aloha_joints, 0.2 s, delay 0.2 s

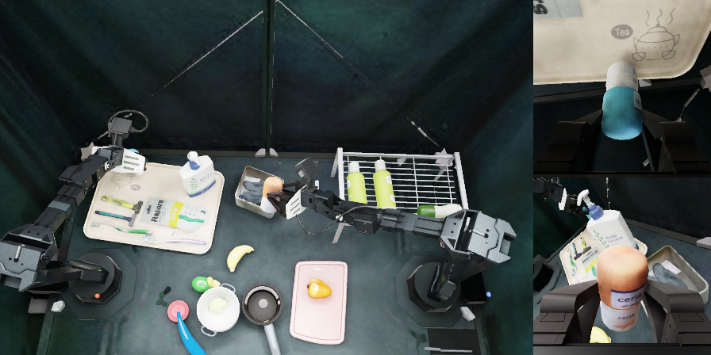R joints -26 -2 33 27 -7 4, 209 -16 178, 42 81 -41, 68 -58 -45, 38. L joints 78 -19 44 0 32 -1, 332 396 109, 53 -12 -84, 20 98 -1, 37. Camera -297 3 1304, 44 0 -90, 3 -100 1
[1.366, -0.339, 0.776, 0.008, 0.559, -0.020, 0.67, -0.456, -0.038, 0.571, 0.476, -0.120, 0.066, 0.68]

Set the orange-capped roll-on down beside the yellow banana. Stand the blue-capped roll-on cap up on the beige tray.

[1.367, -0.292, 0.830, 0.011, 0.479, -0.011, 0.49, -0.238, 0.281, 0.519, 0.570, -0.607, -0.300, 0.49]
